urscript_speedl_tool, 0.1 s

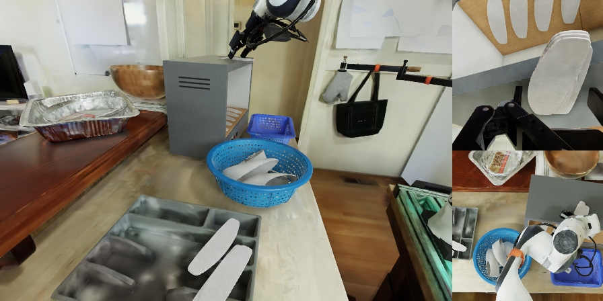R 42 49 916, -46 79 40, -66 0 -75, 69. Camera 401, 2 44 90, 100 -4 0

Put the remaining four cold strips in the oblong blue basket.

speedl(in_tool([0.000, 0.000, 0.000, 0.00, 0.00, 0.00]), a=5)
rq_move(48)
